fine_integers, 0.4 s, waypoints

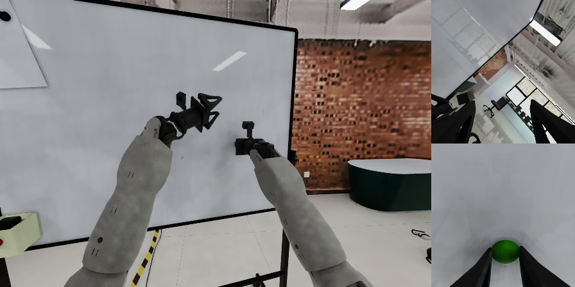R 875 -51 1212, 97 25 0, 25 -97 0, 30. L 705 52 1369, 56 -75 35, -67 -16 72, 60. Base. Camera 135 59 1333, 99 0 -16, 0 -100 0
87523,-5126,121196,-20828,-2685,-20844,2965,70514,5181,136932,12988,-337,11461,5974,0,0,0

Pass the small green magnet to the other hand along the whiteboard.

87065,-6220,135565,-20978,-2576,-21029,2395,70509,5177,136935,12981,-360,11482,6090,-25,0,2
